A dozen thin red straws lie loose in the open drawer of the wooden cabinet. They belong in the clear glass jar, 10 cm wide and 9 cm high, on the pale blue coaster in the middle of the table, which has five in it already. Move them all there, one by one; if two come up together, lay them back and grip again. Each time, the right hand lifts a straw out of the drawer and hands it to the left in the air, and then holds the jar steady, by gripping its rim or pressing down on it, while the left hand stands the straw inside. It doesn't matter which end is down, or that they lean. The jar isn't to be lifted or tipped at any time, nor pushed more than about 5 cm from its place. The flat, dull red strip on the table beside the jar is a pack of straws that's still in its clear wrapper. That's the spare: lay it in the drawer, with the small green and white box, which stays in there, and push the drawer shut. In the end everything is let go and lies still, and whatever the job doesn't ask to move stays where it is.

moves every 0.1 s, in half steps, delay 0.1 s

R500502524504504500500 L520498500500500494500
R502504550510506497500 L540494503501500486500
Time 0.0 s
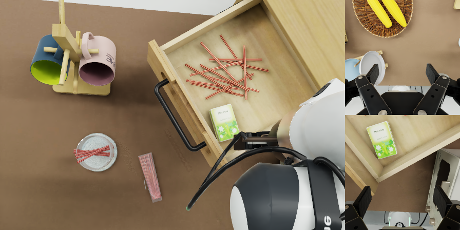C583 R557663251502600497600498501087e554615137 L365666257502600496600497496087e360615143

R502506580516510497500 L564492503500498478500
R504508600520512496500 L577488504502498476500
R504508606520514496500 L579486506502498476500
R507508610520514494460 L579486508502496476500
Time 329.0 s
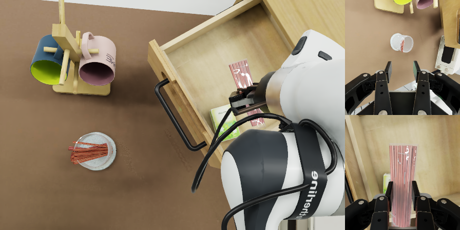C583 R549664278492598519594502533029e554619147 L417676252562579500579438501043e362613134

R542532549
R532542546502496496490
R523552542504496496490
R519564541506496496490
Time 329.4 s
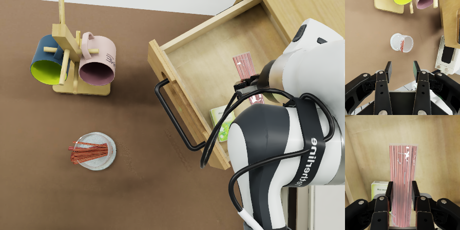C583 R553672284492598517594502533029e556623154 L417676252562579500579438501043e362613134

R517552533506496496490
R516556525504496496490
R515550517504494496490
R515546515504494496490
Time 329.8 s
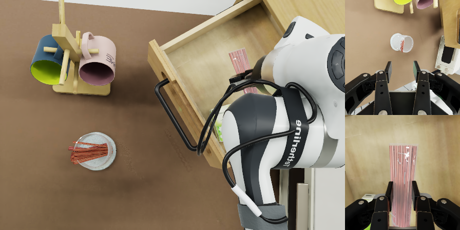C583 R553682288492598517594502533029e556626157 L417676252562579500579438501043e362613134

R515542511504496496490
R515534509506496496490
R515526507506496496490
R514518505504496496490
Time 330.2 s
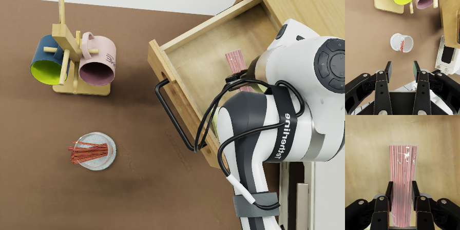C583 R553690290492598517594502533029e556627158 L417676252562579500579438501043e362613134

R514514503504496496490
R514512505504496496490
R514514505504496496490
R514514505504496496490
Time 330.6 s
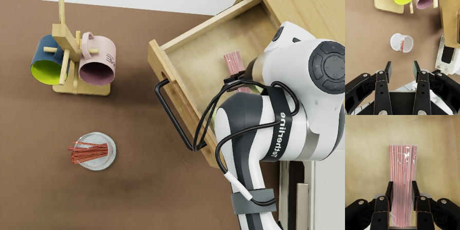C583 R553693290492598517594502533029e556627159 L417676252562579500579438501043e362613134

R514510505506496496490
R514504505506496496490
R514498503504496496490
R514494503504496496490
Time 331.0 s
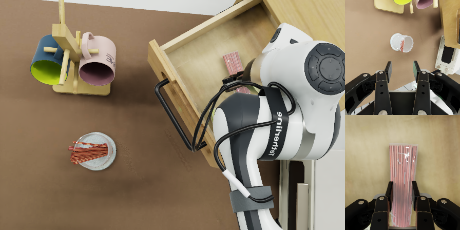C583 R553695290492598517594502533029e556627159 L417676252562579500579438501043e362613134

R514494503504496496490
R514494503504496496490
R514494501
R510494499
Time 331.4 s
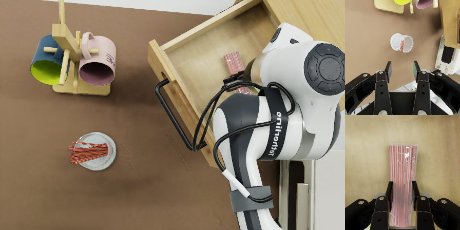C583 R555695291493598518594500535029e556627159 L417676252562579500579438501043e362613134

R506496498
R502496496
R498496494
R498498494
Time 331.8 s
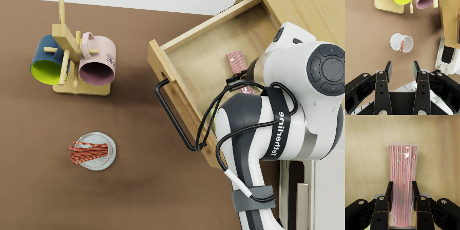C583 R556695291493598519594500535029e556627159 L417676252562579500579438501043e362613134

R498498496
hold
hold
hold
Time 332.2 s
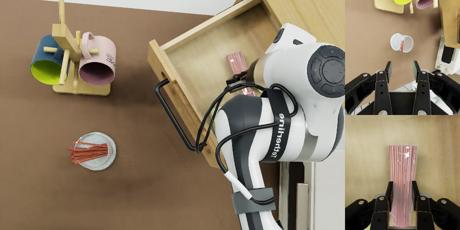C583 R556694291493598519594500535029e556627158 L417676252562579500579438501043e362613134

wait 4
R500510500
R500518500
R500526500
R500528500
R500520500500500500518
R500512502500500500518
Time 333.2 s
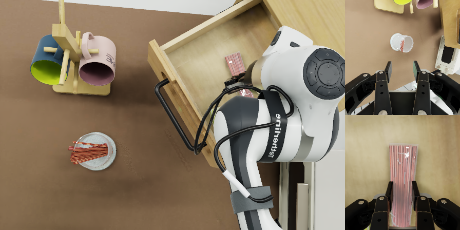C583 R555698290493598519594500535029e557627158 L417676252562579500579438501043e362613134

R500506502500500500518
R500502502500500500513
hold
hold
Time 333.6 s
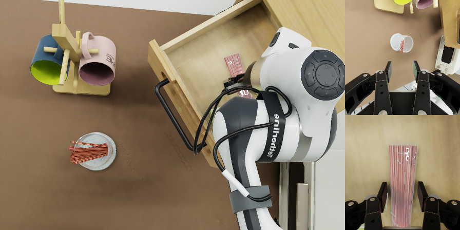C583 R555698290493598519594500535046e557626158 L417676252562579500579438501043e362613134

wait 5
R500472502
R500444502
R500402502500514500500
R500372496498526498500
R495352492496542496500
R489346491496552494500
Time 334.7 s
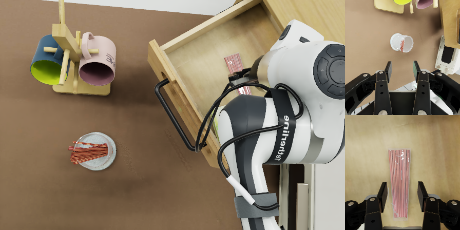C583 R556686291495598521596499529046e556626157 L417676252562579500579438501043e362613134

R462362477496556494500
R441380465498558494500
R424422456498554494486
R419456446498550494486
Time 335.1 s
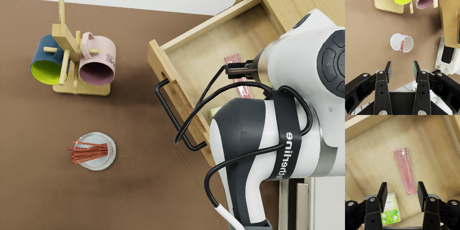C583 R551666288502597522600497504046e553625157 L417676252562579500579438501043e362613134

R421478440498546494487
R427492436498544494490
R430500427498544494490
R432502423498544494490
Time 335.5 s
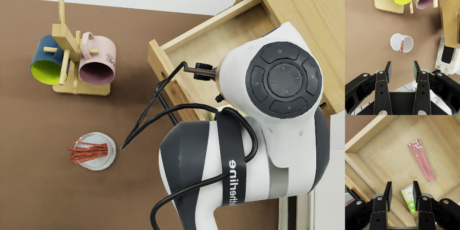C583 R537661283509597523598495483028e548623153 L417676252562579500579438501043e362613134

R433502419500544494489
R433500419502544494491
R433500419502542494491
R431500419502542494490
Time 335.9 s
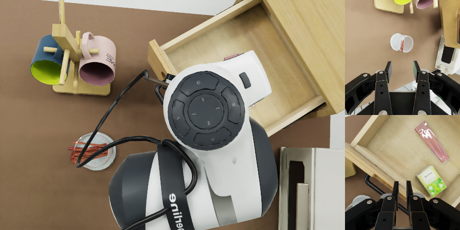C583 R523661274516596523592494462013e543620147 L417676252562579500579438501043e362613134

R432500421502542494490
R432500423504542494490
R434512425506544496495
R436524427506544496500
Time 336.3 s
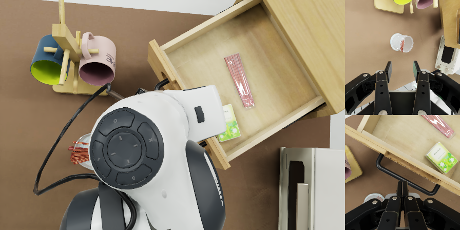C583 R512661267521595523585494447003e540618143 L417676252562579500579438501043e362613134

R442532430506542496500
R467554444506542494500
R491572461507542493500
R508584473507542493500
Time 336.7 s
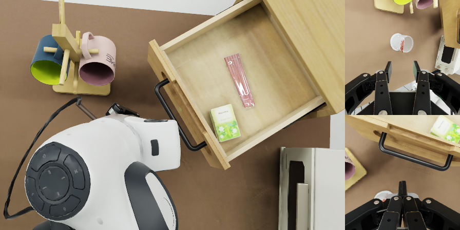C583 R502667260527594523573495432000e538617140 L417676252562579500579438501043e362613134

R519584488510540495500
R526576496510534497500
R526562502510530497500
R524550504510526499500
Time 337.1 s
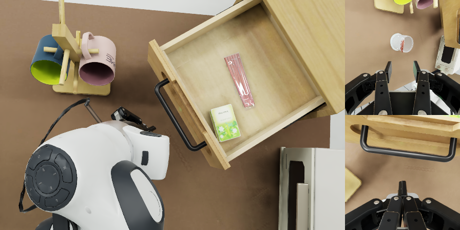C583 R503680258534592521560496420000e538617139 L417676252562579500579438501043e362613134

R522536504508522499500
R521528506506516500500
R521520508504510500500
R519518509502508500500
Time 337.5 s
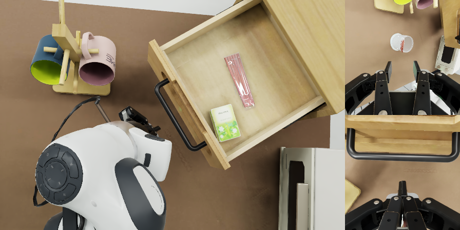C583 R506686259536591521554498416000e538617139 L417676252562579500579438501043e362613134

R519516509502506500500
R519516511502506500500
R519516511502506502500
R517514509502506502500
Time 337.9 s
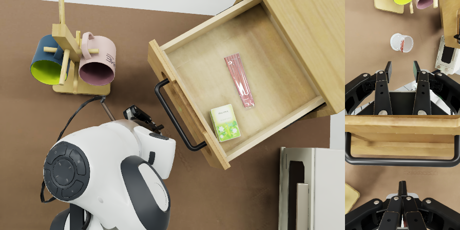C583 R508688260536591522553499415000e538617140 L417676252562579500579438501043e362613134

R513510507502506500500
R508506503500506500500
R506502504500506500500
R504502504500506500500
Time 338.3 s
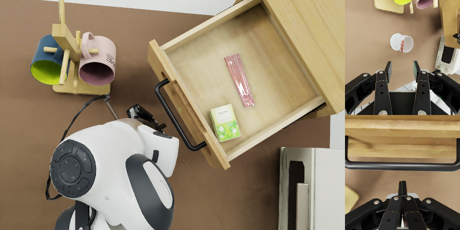C583 R509689261536591522553499415000e538617140 L417676252562579500579438501043e362613134

R504502504500506500500
R504502504
hold
hold
R496498500
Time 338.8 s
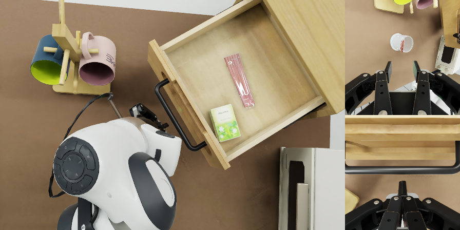C583 R510690261537591521551499414000e538617140 L417676252562579500579438501043e362613134

R494496500
R496496500
hold
hold
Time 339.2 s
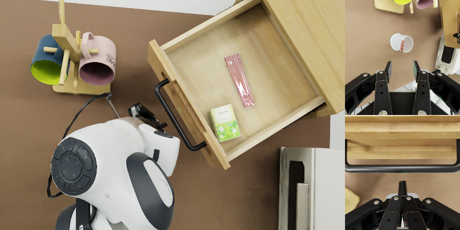C583 R510689261537591522551500414000e538617140 L417676252562579500579438501043e362613134

hold
hold
R502500496
hold
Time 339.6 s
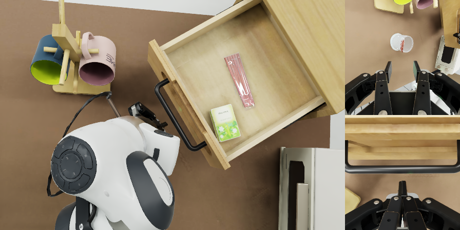C583 R510689261537590521551500414000e538618140 L417676252562579500579438501043e362613134

hold
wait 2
R508500505
R519500511
R534500519
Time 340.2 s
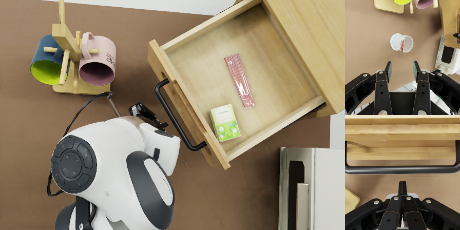C583 R511689261537590521550499414000e538618141 L417676252562579500579438501043e362613134

R546500528
R557502538
R566502545
R581500554
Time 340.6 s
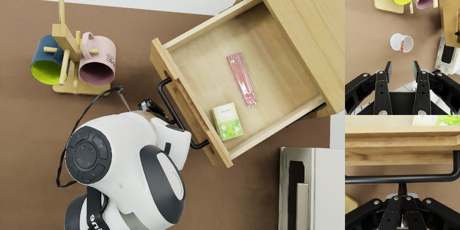C583 R516690264537591519549498413000e539618142 L417676252562579500579438501043e362613134

R589498563
R596498567504496502500
R598496570504496502500
R573496554504496502500
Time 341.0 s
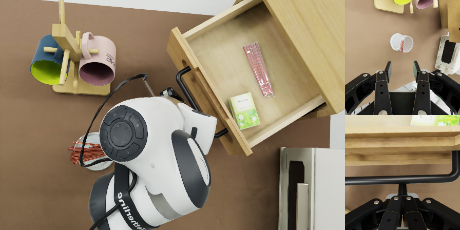C583 R527690269537591518549498413000e541619145 L417676252562579500579438501043e362613134

R573496556504494500500
R573496558504494500500
R558496550506494502500
R569496555506494502500
